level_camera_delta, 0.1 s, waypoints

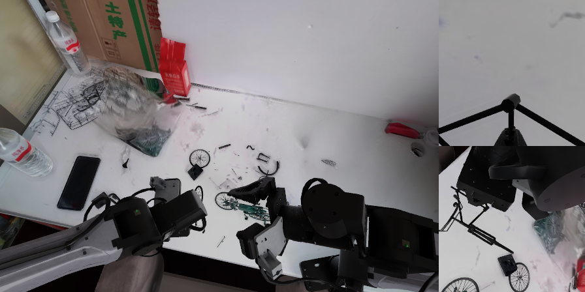R 64 478 108, -81 53 24, -23 -67 70, 93. L -80 637 134, 9 94 32, 99 -11 5, 2. Camera 712, 5 88 48, 100 -5 0

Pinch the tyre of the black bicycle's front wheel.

R500500500501501500501 L492506493502469503498
